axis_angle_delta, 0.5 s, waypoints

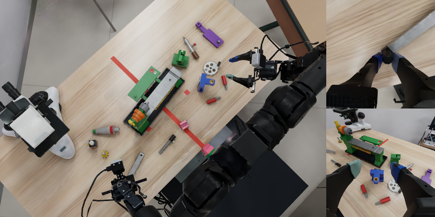R 213 -229 216, 76 61 -23, 62 -78 -2, 53. L 190 320 27, 15 -7 -99, -44 -90 0, 16. Camera 67 239 1402, 17 -16 -97, -69 -72 0

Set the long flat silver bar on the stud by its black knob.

right position: 0.0 0.0 0.0; rotation: -0.16 -0.66 0.73 0.2; gripper: 5.4
left position: 2.0 0.1 3.8; rotation: -0.25 -0.12 0.96 5.6; gripper: 0.0
